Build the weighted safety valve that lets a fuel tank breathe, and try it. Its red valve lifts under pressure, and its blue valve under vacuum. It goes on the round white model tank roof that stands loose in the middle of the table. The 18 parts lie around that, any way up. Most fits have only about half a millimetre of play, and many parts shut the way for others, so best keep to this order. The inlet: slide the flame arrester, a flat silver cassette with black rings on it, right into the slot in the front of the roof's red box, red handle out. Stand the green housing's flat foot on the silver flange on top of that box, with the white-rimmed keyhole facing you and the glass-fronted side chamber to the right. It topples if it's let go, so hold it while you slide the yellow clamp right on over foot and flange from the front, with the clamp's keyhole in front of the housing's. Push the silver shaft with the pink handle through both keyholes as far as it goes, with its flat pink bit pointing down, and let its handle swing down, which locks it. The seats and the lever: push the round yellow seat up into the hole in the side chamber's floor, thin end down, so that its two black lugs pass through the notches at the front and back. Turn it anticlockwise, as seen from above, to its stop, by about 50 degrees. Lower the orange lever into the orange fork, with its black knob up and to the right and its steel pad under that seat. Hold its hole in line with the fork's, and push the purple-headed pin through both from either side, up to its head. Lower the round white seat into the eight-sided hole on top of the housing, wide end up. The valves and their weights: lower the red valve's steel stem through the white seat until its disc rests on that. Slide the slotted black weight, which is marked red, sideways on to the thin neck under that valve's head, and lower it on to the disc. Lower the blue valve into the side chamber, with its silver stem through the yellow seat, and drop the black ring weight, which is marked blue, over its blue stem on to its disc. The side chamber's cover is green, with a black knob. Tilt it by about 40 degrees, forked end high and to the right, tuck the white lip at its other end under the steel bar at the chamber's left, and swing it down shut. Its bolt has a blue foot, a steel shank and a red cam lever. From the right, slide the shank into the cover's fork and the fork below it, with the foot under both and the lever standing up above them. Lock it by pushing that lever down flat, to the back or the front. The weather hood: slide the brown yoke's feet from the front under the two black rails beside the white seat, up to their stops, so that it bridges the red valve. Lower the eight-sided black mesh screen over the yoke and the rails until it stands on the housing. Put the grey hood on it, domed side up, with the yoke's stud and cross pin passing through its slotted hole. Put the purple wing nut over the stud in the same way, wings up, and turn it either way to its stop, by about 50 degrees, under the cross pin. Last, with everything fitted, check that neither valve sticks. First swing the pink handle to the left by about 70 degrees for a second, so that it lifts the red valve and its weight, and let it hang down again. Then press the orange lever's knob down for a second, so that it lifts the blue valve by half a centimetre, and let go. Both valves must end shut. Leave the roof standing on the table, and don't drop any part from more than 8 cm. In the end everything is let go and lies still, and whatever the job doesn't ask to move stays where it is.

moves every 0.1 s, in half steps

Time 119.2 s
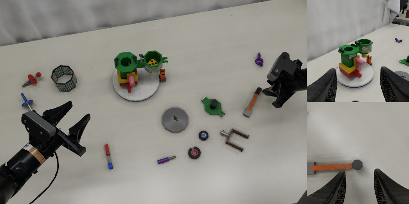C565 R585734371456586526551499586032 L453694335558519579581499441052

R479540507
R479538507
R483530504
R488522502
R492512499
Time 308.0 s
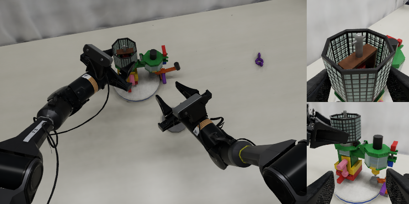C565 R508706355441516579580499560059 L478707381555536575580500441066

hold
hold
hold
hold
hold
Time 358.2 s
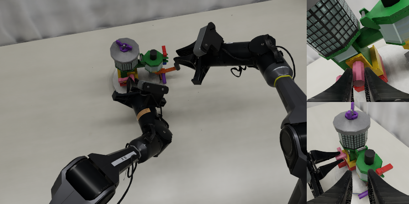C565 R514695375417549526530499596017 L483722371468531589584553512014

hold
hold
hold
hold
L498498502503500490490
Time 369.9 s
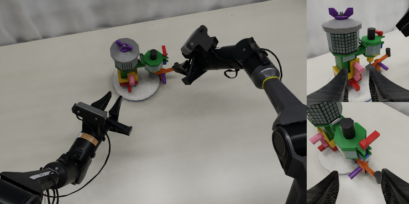C565 R517706378432565533548506588049 L473707351540518590592500460025

R480418469529454536500
R485438476523468527500
R491456481515476520500
R494476487506486513500
R497488490503492508500
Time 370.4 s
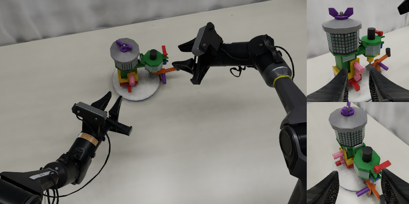C565 R515696375418551528532499595049 L473707351540518590592500460025

R497492494501496506500
R499496494499496506500
R499498494
R499498494
R499500494
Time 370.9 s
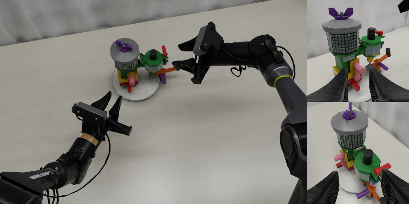C565 R514694375417549527530499595049 L473707351540518590592500460025

R499502496
R499504496
R500504498
R500506498
R500504500
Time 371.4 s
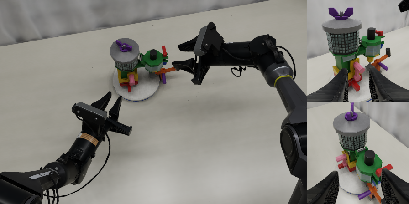C565 R514694375416548526530499595049 L473707351540518590592500460025

R500504500
hold
hold
hold
hold
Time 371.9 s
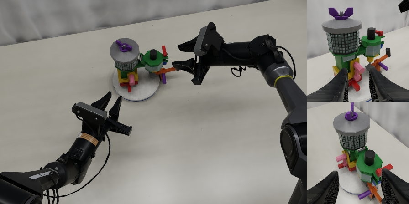C565 R514694375416548526530499595049 L473707351540518590592500460025

hold
hold
hold
hold
hold
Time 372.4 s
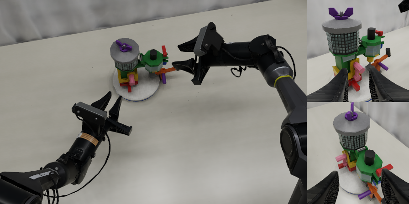C565 R514694375416548526530499595049 L473707351540518590592500460025

done
